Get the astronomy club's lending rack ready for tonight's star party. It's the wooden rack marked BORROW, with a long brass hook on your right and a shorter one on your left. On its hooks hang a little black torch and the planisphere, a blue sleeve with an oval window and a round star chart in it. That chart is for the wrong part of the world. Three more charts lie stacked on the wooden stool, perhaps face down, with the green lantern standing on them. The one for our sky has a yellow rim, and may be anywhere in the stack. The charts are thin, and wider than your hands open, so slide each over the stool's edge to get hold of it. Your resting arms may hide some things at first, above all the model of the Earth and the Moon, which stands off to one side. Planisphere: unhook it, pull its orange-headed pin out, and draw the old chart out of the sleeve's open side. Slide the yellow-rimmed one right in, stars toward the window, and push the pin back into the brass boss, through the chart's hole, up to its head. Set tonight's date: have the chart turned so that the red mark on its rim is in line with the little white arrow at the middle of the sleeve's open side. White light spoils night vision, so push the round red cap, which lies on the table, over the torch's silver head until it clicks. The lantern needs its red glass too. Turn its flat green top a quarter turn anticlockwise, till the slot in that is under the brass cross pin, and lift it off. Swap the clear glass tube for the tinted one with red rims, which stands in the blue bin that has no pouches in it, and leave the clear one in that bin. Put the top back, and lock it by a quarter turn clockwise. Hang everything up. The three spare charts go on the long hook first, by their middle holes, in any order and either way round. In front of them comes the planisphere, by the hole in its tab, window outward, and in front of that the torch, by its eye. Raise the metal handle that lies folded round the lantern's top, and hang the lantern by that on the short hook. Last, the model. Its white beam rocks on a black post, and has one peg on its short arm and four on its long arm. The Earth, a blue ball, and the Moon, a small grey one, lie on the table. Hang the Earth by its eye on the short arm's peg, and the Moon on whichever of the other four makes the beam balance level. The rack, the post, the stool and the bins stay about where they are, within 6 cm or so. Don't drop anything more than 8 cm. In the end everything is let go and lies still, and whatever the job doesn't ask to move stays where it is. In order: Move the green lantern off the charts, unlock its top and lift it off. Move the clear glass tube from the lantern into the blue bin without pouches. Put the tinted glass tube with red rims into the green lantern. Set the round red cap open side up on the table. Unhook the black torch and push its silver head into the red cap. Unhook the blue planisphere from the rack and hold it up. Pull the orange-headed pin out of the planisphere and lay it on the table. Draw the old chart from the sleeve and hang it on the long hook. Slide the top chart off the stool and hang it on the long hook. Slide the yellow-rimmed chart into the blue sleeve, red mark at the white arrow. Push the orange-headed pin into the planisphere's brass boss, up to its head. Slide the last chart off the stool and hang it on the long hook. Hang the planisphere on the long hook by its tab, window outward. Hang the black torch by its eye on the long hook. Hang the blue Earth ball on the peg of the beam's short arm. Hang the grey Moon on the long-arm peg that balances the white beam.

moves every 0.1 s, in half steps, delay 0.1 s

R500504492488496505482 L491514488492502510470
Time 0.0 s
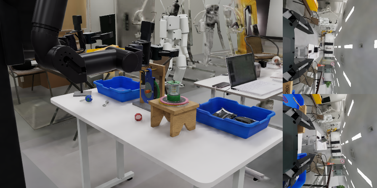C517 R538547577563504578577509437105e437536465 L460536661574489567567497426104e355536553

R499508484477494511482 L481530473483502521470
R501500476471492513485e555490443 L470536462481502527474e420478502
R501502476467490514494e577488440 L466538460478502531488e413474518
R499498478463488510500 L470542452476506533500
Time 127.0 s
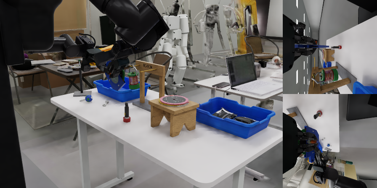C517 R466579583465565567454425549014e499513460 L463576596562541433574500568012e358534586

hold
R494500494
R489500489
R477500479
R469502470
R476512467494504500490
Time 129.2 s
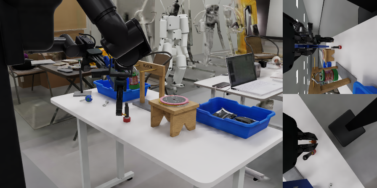C517 R476621557492600505492495600015e487526473 L463576596562541433573500568012e358534586

R508536496492506498490
R504530502
R502526504
R502520504
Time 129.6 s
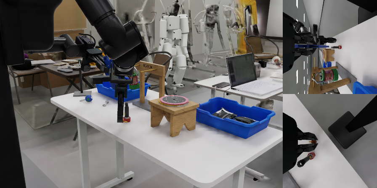C517 R478628555493600500495500600015e485527478 L463576596562541433573500568012e358534586

R502516502
R502514502
R502508502
R502508504
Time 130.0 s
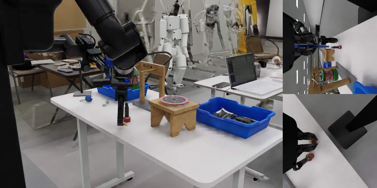C517 R478631555493600500496500600015e484528479 L463576596562541433573500568012e358534586

R502510506
R502510504
R502506504500500500521
R502502504500500500521
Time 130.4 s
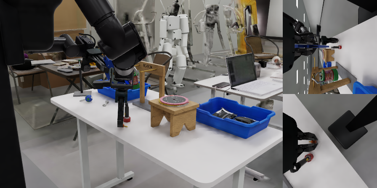C517 R478633555493600500496500600015e484528480 L463576596562541433573500568012e358534586

R502498504500500500518
R502498504500500500507
R502498504
hold
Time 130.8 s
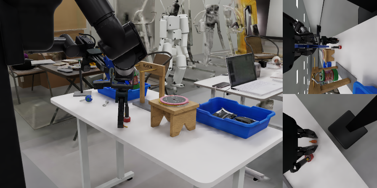C517 R478633556493600500496500600034e484528480 L463576596562541433573500568012e358534586

hold
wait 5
R500472500
R500442500
R508426506506510508500
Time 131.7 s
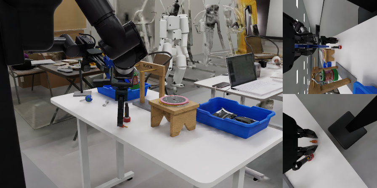C517 R477630556493600499495501600034e485527479 L463576596562541433573500568012e358534586

R516424509507518514500
R528428507509524518488
R527432511511526521488
R532436510511528521491
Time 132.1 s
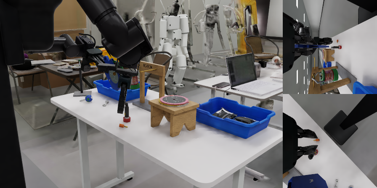C517 R479615558481598506508496600029e488525473 L463576596562541433573500568012e358534586

R529434511511528523500
R530434509509528522500
R530434509509528522500
R528436509511528523500
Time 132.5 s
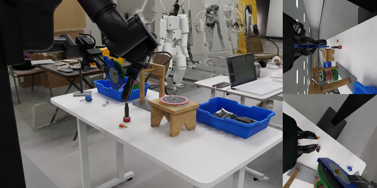C517 R483601561467593517528492596023e490522467 L463576596562541433573500568012e358534586

R530436509509528520500
R530436509509530520500
R527434511511528523500
R519436515511528523500
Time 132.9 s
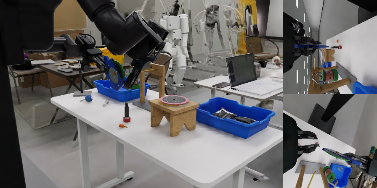C517 R487587563456584531547492588023e490521462 L463576596562541433573500568012e358534586

R513434523509528522500e481510489
R490430538509528522500e474518499
R471426551511528525500
R463436550511522521500
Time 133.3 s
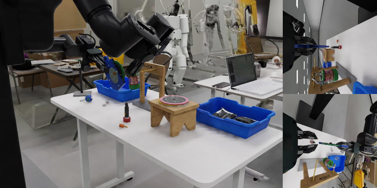C517 R487574569450574545565497576023e487523460 L463576596562541433573500568012e358534586

R466446546509520516500
R479470527506512508500
R492488510
hold
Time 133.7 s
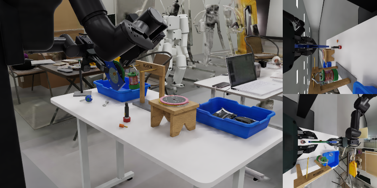C517 R482565576449567554573500569023e483526462 L463576596562541433573500568012e358534586

R504500500
R504500500
R504500500
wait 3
R494508506
R489514511
R483516513
R488510509
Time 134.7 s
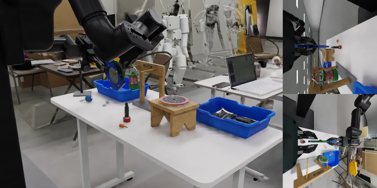C517 R481567578450567555573500568023e482527463 L463576596562541433573500568012e358534586

R490508507
R492510508
R490510509
R492506508
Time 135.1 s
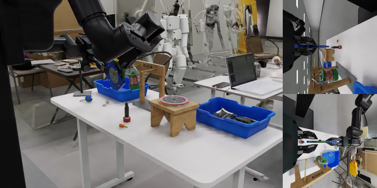C517 R479569579449567555573500568023e482527464 L463576596562541433573500568012e358534586

R492506506
R494508506
R494506506500500502478
R496502504500500502478
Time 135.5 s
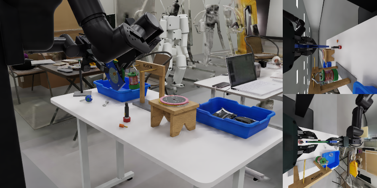C517 R478570580449567555573500568019e481528465 L463576596562541433573500568012e358534586

R498500502500498500486
hold
hold
hold
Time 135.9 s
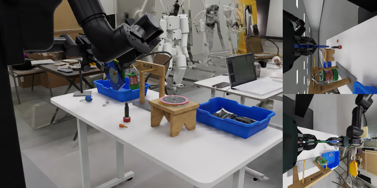C517 R478570581449566555573500568005e481528465 L463576596562541433573500568012e358534586

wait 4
R502494494
R506488490
R519476479
R527466471
R536456464
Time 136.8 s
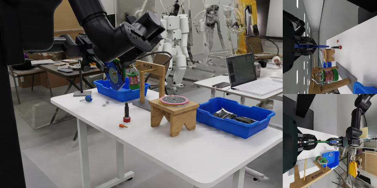C517 R480567578449566554573500569005e483527463 L463576596562541433574500568012e358534586

R538452460
R532466468
R532466468
R536458462
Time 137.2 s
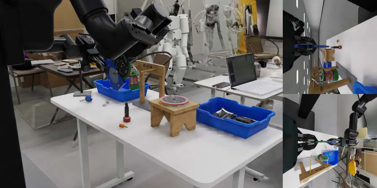C517 R486559572449566554573500569005e485524459 L463576596562541433574500568012e358534586

R530464469
R531480482500506500497
R537488486500510502497
R540518502502514502497 L495482490500496498490
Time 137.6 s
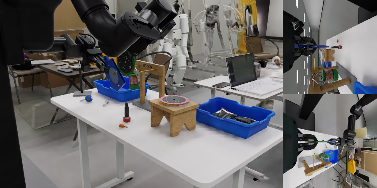C517 R492553567449566555574500568005e487521456 L463576596562541433573500568012e357534586

R535546522502518502497 L491464480498490496490
R521558529502516502497 L488456469498486494490
R509550524502508502497 L488460469498488494490
R503542520500506502497 L487466473498490494490
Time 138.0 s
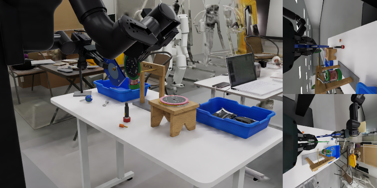C517 R497561571454565561580500560005e485523457 L462569593568539438568498573012e352534580

R505534518 L491472480498492496490
R503516512 L495484488
R511506511 L497486490498496498490
R517502513 L497486490
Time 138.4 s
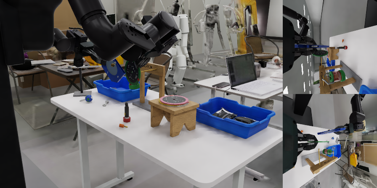C517 R498567573455564561581501559005e484525460 L461565590572537441564497576012e347534575

R519502515 L495486488498496498490
R515502513 L497488490
R515502513 L497488490500496498490
R513502511 L498488492
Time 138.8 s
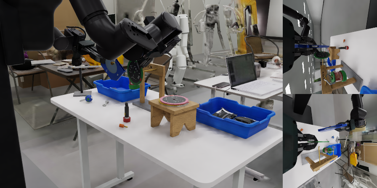C517 R500567576455564562581501559005e485525462 L460562589574536443562497578012e345534572

R513500511 L497490490498496498490
R510500508 L498492494
R506500504 L498496494
R504500502 L500498498
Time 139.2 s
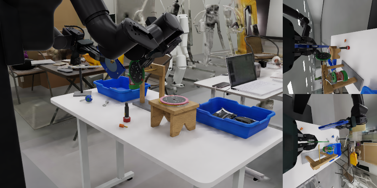C517 R502568577455564562581501559005e486525464 L460560588575535444560496580012e344534570

hold
hold
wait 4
R510498506
R519498513
